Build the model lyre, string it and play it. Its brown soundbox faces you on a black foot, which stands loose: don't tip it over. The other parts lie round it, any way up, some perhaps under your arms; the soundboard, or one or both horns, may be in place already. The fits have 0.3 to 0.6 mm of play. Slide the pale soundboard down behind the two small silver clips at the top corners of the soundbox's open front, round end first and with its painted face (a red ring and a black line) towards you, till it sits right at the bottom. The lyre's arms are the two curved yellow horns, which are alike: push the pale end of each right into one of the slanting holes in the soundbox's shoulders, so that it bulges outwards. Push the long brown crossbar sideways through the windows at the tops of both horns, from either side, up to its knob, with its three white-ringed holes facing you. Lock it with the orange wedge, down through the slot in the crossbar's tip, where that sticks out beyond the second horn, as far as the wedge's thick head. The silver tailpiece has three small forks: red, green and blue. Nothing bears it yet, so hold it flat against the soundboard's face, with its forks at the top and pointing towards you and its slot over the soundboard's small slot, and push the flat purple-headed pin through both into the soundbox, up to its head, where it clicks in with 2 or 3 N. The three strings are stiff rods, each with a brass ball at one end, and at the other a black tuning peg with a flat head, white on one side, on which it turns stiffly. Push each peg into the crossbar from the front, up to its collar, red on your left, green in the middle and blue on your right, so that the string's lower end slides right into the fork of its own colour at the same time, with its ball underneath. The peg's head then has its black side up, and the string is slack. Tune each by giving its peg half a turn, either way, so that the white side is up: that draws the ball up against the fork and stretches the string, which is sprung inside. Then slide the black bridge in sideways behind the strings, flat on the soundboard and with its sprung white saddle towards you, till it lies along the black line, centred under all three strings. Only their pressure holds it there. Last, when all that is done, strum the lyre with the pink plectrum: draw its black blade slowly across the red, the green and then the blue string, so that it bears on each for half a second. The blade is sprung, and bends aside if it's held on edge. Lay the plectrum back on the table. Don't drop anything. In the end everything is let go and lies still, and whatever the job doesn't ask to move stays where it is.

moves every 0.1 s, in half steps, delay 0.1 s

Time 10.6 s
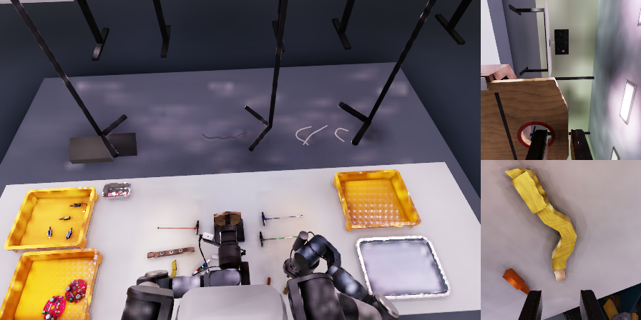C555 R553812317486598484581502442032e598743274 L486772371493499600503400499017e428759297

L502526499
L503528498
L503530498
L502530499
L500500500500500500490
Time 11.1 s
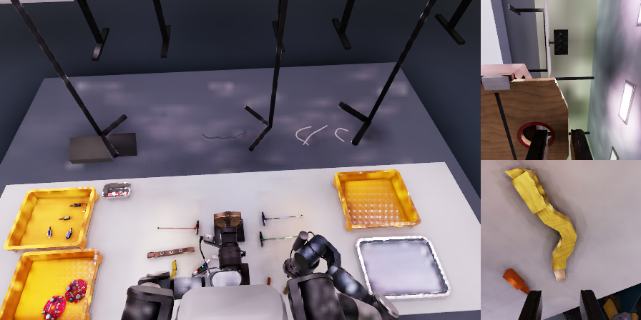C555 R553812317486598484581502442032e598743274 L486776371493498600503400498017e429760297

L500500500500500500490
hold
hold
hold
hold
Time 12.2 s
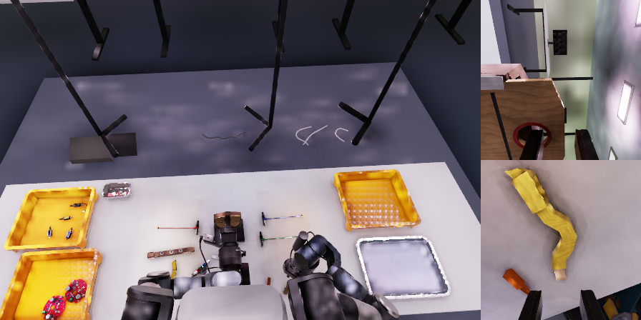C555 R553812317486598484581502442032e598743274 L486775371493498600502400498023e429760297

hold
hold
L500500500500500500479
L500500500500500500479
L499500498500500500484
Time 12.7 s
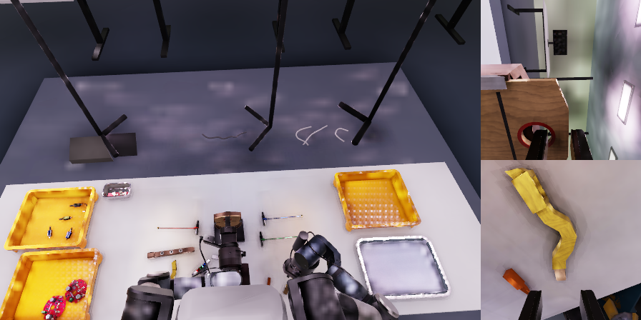C555 R553812317486598484581502442032e598743274 L486775371493498600503400498017e429760297

L500500500500500500484
L500500500500500500484
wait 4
L500500500500500500514
L500500500500500500505
hold
hold
hold
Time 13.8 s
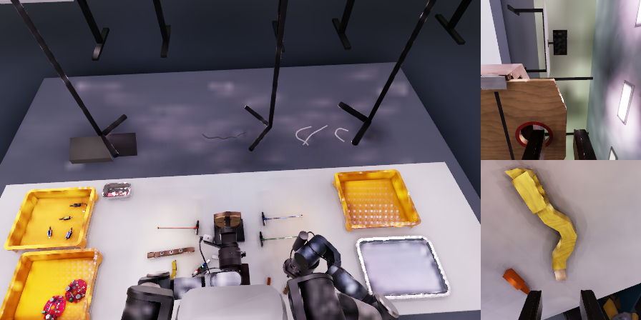C555 R553812317486598484581502442032e598743274 L486775371493498600503400498022e429760297

hold
hold
L500500500
L500498497
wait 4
L500502500
L500504500
L500506500
L500506500
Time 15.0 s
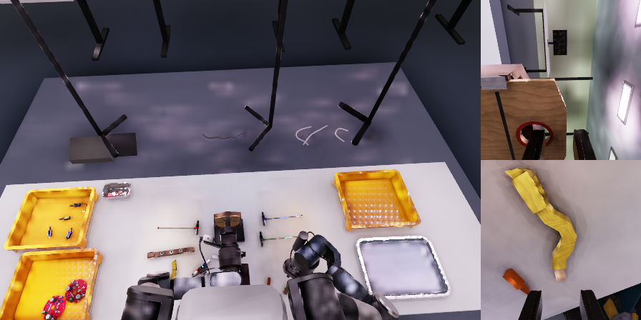C555 R553812317486598484581502442032e598743274 L485775371493498600503400498022e429760296

L502506499
L502506499
L503506500
L503506500
L503506500
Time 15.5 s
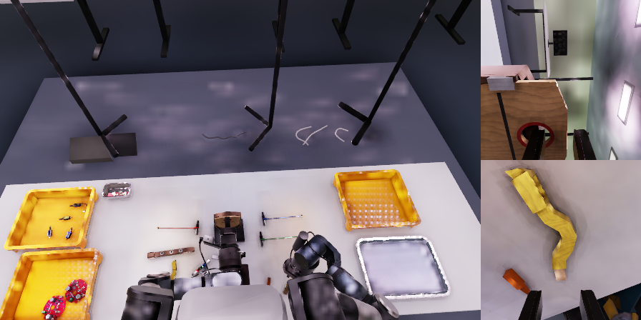C555 R553812317486598484581502442032e598743274 L485776371492498600503400498022e429760296

L503506500
L502506499
L502504499
L503506500
L503506500
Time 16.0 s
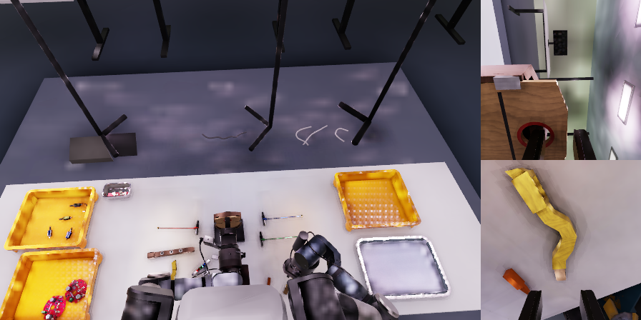C555 R553812317486598484581502442032e598743274 L485777371492498600503400498022e429760296

L503506500
L503506500
L502506499
L502504499
L503506500
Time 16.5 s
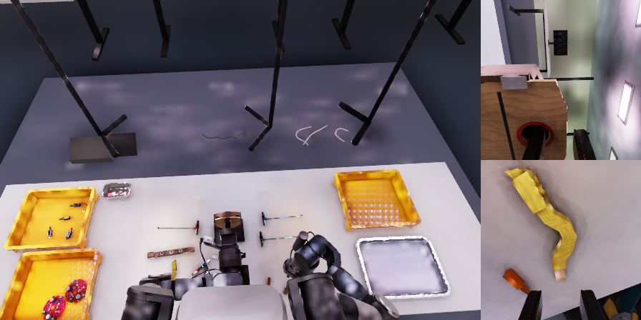C555 R553812317486598484581502442032e598743274 L485778371492497600503400498022e430760296

L501506502
L503506500
L502506499
L502506499
L501504502
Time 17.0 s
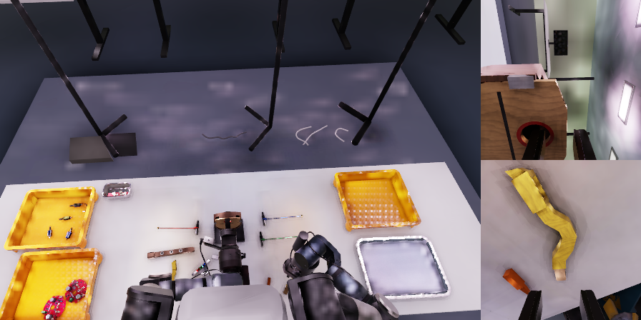C555 R553812317486598484581502442032e598743274 L485780371492497600503400498022e430760296

L503504500
L503506500
L503506500
L503506500
L502506499
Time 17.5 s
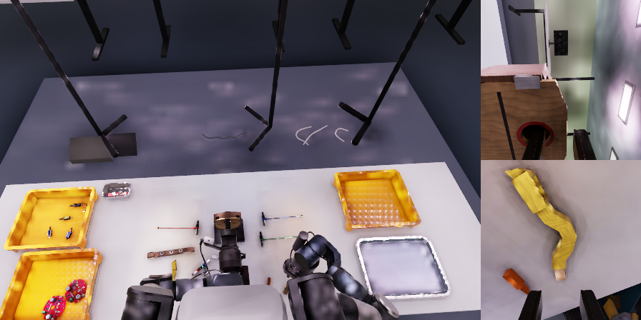C555 R553812317486598484581502442032e598743274 L485781371492498600503400498022e431760296

L502504499
L503504500
L501506502
L501506502
L503506500
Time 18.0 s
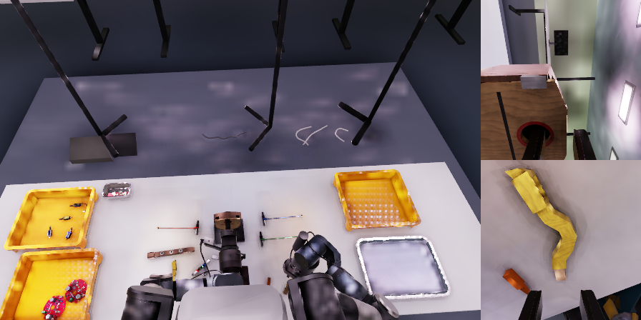C555 R553812317486598484581502442032e598743274 L485782371492498600503400498022e431760295

L503504500
L502504499
L502504499
L503504500
hold
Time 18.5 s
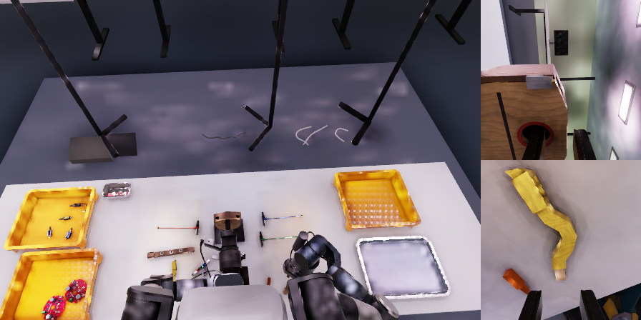C555 R553812317486598484581502442032e598743274 L485783371492497600503400498021e431761295

hold
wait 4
R497514500
R495530497
R491542495
R489550493
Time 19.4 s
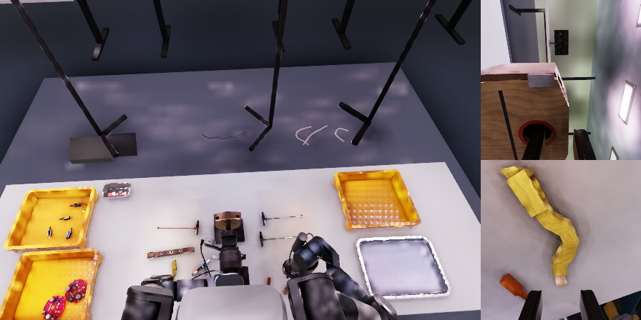C555 R552816316486598484581502442032e597744274 L486783371493498600503400498021e432761295

R491544492
R494534492
R496526495
R496520495
R496514498
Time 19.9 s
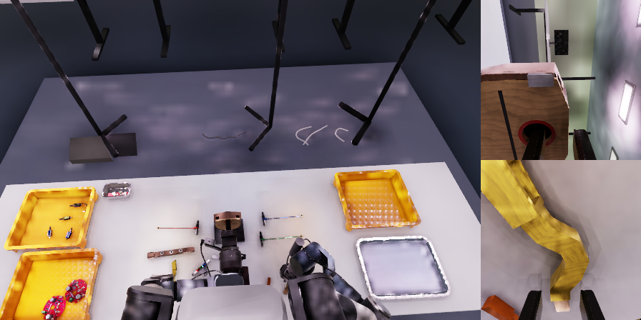C555 R551825315486598484581502442032e594747273 L486783371493498600503400498021e432761295

R496510498
R497506500
hold
R500502500501498502469
R500500500501498502469
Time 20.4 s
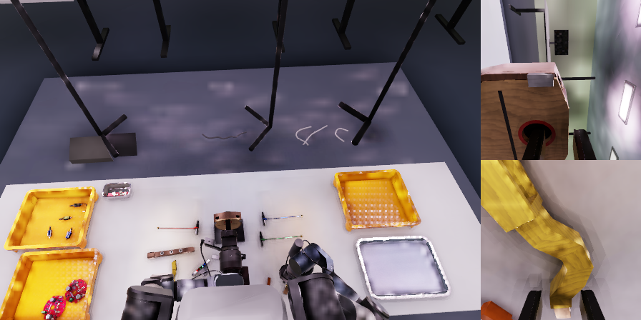C555 R550827315486598484581503442026e593747273 L486783371493498600503400498021e432761295

R502500499500500500482
R502500499500500500482
R502500499500500500482
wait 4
R500488500
R500474500
R498472501
R498476501
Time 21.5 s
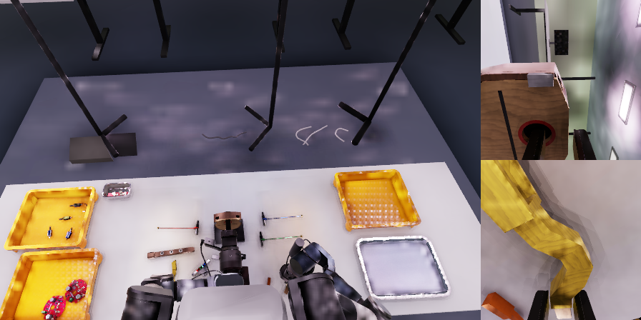C555 R550824315485598484582503442020e594747273 L486783371493498600503400498021e432761295

R498488501
hold
hold
hold
R506490513512500496490e515486503
R506462539537496491490e547452508
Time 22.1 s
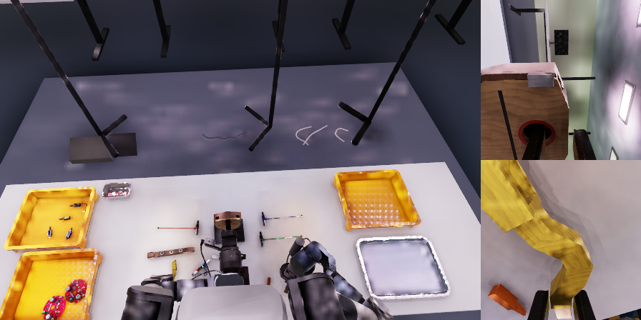C555 R550821315486598486581503442020e596745273 L486783371493498600503400498021e432761295

R488436543550492496490e567424513
R474440518539490504490e553434512
R486472498515492503490e522468503
R499496496
hold
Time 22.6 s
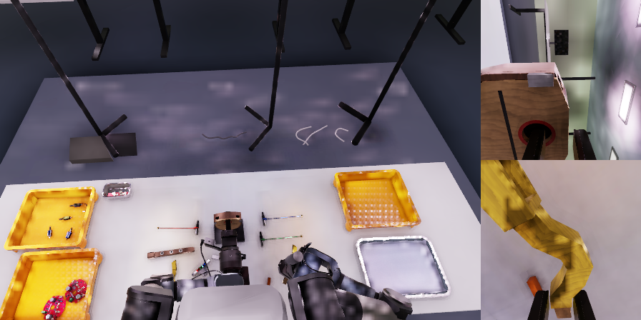C555 R548811322487598513584518448019e606733275 L486783371493498600503400498021e432761295

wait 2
R491484515510498500490
R483470527518496501490
R471452541526496500490
R467440555532498498490
R451430567536496500490
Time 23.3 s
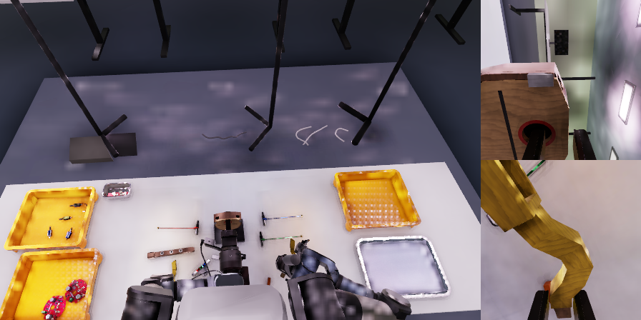C555 R545803328488595528585524453019e605735275 L486783371493498600503400498021e432761295

R445426572537494501490
R440424576537494501490
R437426575536494500490
R432430575537494501490
R429432575537494501490
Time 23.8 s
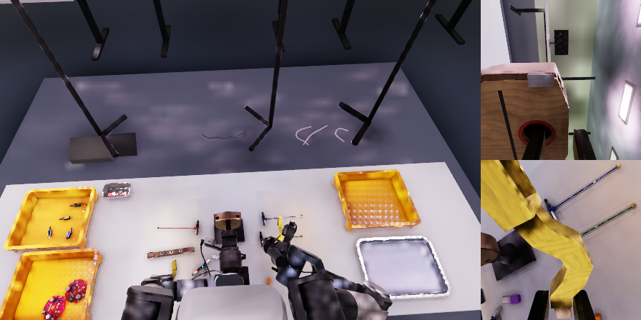C555 R531785348487581557587537468019e596745284 L486783371493498600503400498021e432761295

R426436571537494499490
R425438573540494499490
R421444571543494499490
R416448572546494499490
R425466557547492498490
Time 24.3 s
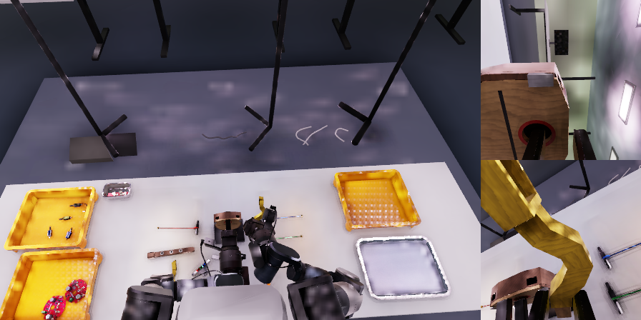C555 R512768367485554583589544487019e581753295 L486783371493498600503400498021e432761295

R438482544549492497490
R462504523536494497490
R479514509524496498490
R492524503512498498490
R496530498
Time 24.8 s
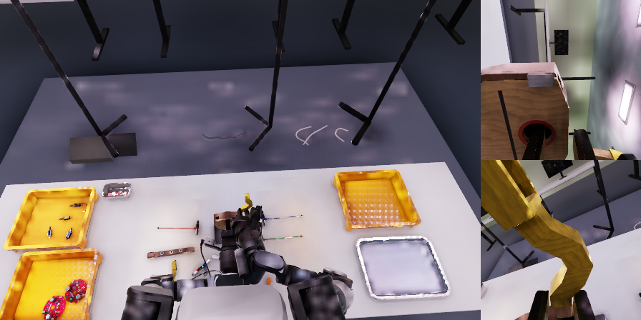C555 R501766375481524595590544506019e574756296 L486783371493498600503400498021e432761295

R499518498
R499506498
hold
hold
L498502476
L498502453498502501500
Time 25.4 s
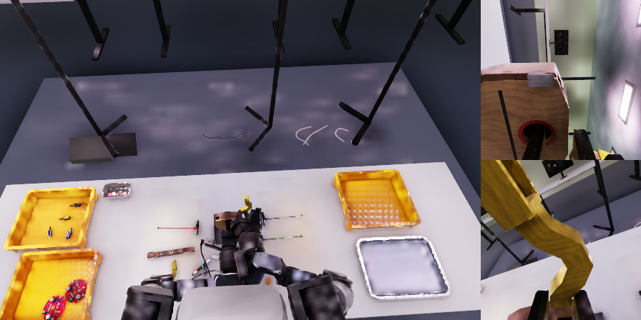C555 R501769375481524595590543507019e574756295 L486783370493497600502400498021e430760295

L480502447488508504500
L461500452479510506500
L450504453475514507500
L450504453471516508500
L442508449467518511500
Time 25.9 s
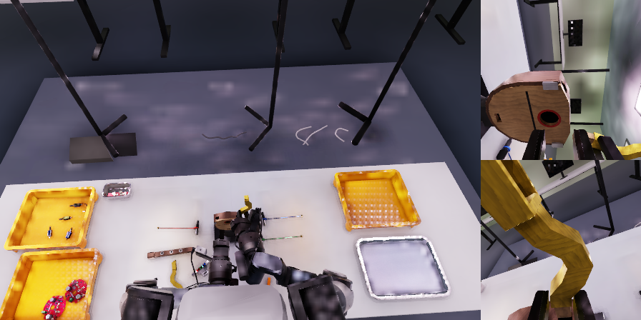C555 R501769375481524595590543507019e574756295 L478783358502513599508401513021e415758290

L441508445465522510500
L434514440460524514500
L432516437457524514500
L429520436457526514504e400400487
L430522441457526514500e411388491
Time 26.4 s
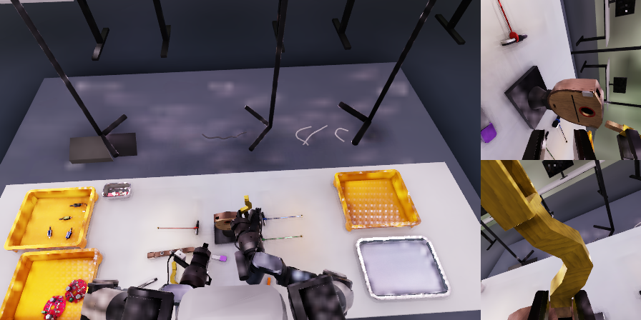C555 R501769375481524595590543507019e574756295 L462787342518548586525414543022e389740288

L425526442456526515500
L427526443455528518500
L428528445454530519500
L433530448451530516500
L442530459457526516505
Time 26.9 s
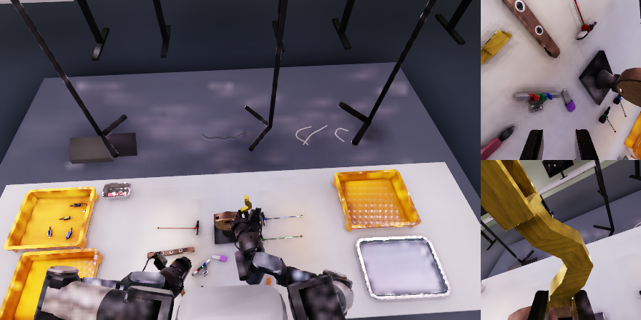C555 R500769375481524595590543507019e574756295 L444796325528583548551445566025e373709290

L449528471463522514505
L464526477466520512500
L469524484469520512500
L480526485466522512500
L483526488464520513500
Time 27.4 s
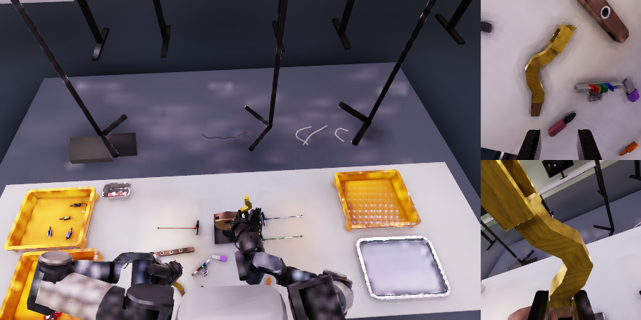C555 R500769375481524595590543507019e574756295 L433804316522597509571477566029e373699296

L492522493470518511500e518528539
L498520497473516508500e519532533
L502526496484508505500
L504528499494504502500
L501518494
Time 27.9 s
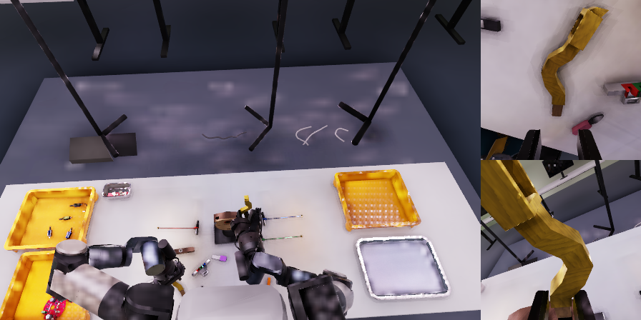C555 R500769375481524595590543507019e574756295 L432811315515598485581497559029e378705305

L498506494
hold
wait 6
R498504501501500502490
R497508500
R499512498
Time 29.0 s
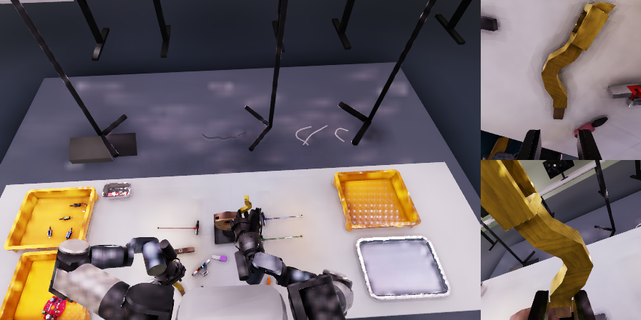C555 R500769375481523595589544507019e574757295 L432812314514598483581498559029e378706306

R499510498500500503490
R500510500
R500510500
R497508500
R497506500
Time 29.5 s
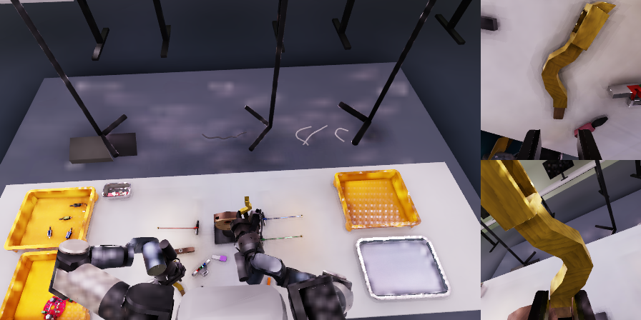C555 R500771375481523595589546507019e574757294 L432812314514598483581498559029e378706306

R499506498
R499506498
R497508500
R497508500
R499508498
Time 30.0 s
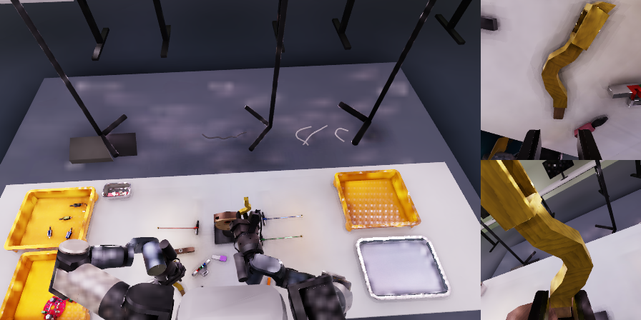C555 R499772375481523595589546507019e573757294 L432812314514598483581498559029e378706306

R499508498
R497510500
R497512500
R494514499
R493516498
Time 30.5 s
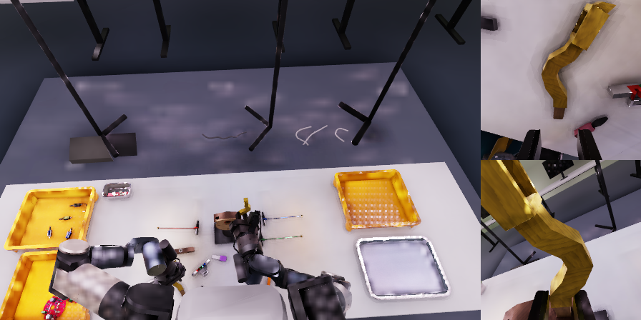C555 R499774375481523596589546507019e573757294 L432812314514598483581498559029e378706306

R493516498
R493516498
R493516498
R493516498
R494514499
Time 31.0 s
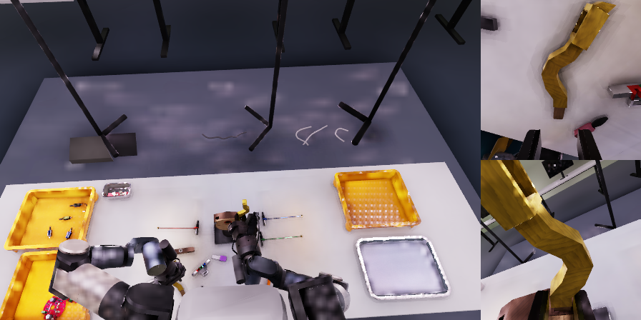C555 R498778375481523596589546507019e571758293 L432812314514598483581498559029e378706306

R494514499
R496510498
R496508498
R497506500
R499504498
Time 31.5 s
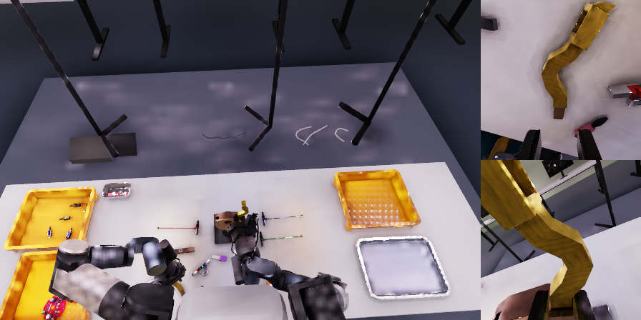C555 R497780375481523596589546507019e570759293 L432812314514598483581498559029e378706306

hold
hold
R499502498500500500514
R499502498500500500509
R500502500500500500505
hold
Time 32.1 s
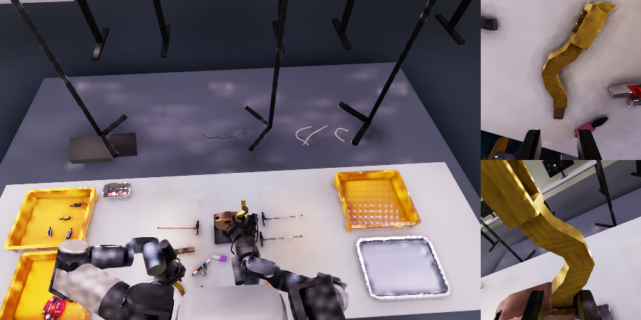C555 R497780375481522596589546507028e570759293 L432812314514598483581498559029e378707306

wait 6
L502514499
L505530496
L508544494503500500500
L508550494
L507542492
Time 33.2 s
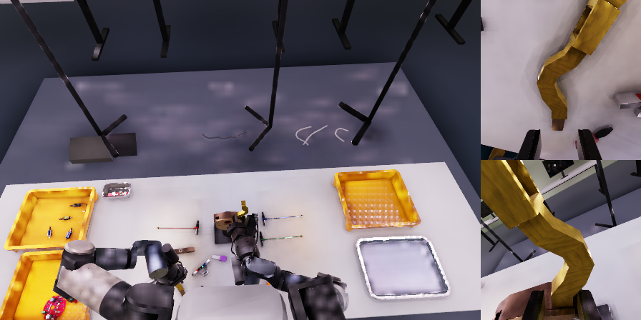C555 R497780375481522596589546507027e570759293 L433819313514598485581498558029e380711306

L503534495
L503526498
L503520498
L502514499
L502510499
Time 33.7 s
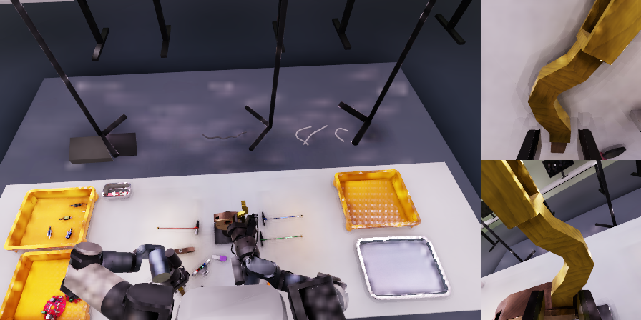C555 R497780375481522596589546507027e570759293 L434826312514598484581498558029e382717307

L501506502
L501504502
L501502502500498500471
L501502502500498500471
L501500502500500500481
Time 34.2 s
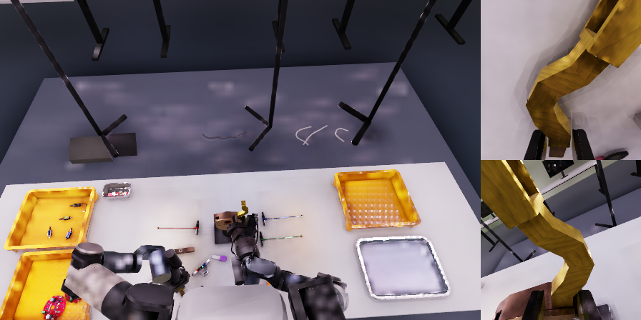C555 R497780375481522596589546507027e570759293 L434827311514598484581498559019e382717307

L501500502500500500481
L501500502500500500481
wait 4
R505498483 L500480503
R507494467 L500460503503500500490
R513488446 L500450523522500503490
R520484435 L504452537539502504490
R532492434 L515448542547504504490
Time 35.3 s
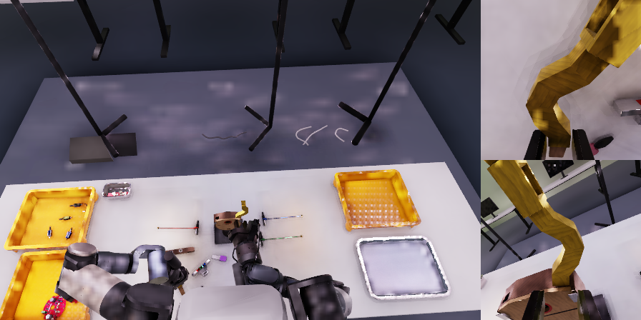C555 R499778367481522596589546507027e573758288 L433819315512599496581493558019e380713305

R543498438 L523442548551504506490
R539502453 L531434555555504508490
R531502465 L539430558558504505490
R524500476 L546428561558504505490e512558480
R521500481 L545428563556502506490e522568485
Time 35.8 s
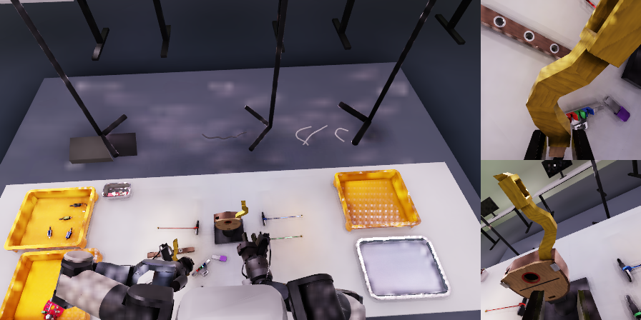C555 R507778354481523595589546507027e582755280 L440802331506589545585471545019e379717300

R513498490 L550428565557502504490
R505496496 L551426567558504505490
R502496499 L551428567556502506490
L552428571555502508490
L555426579552504507490
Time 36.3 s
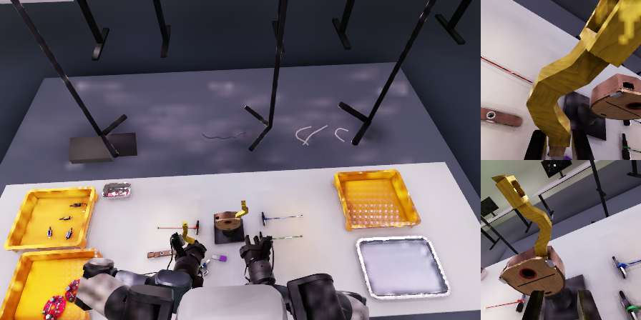C555 R509779352481523595589546507027e584754278 L453782349503553585588458523019e388734301

L556428580551504506490e550546509
L554436577537502504490e546538509
L548450569518498501490
L541470557509500498490
L532492543
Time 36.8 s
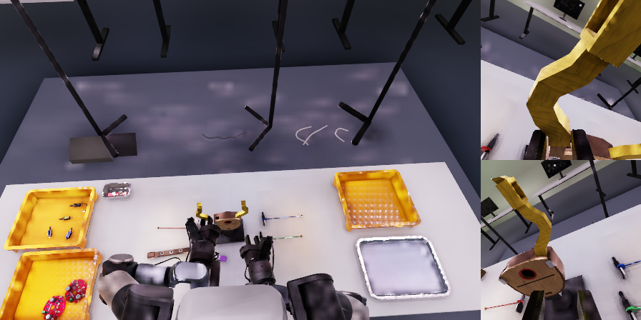C555 R509778352481523595589546507027e584754278 L466767368503524597590457508019e400743306

L513514523e516516495
L505522509e508518484
L497520500
hold
hold
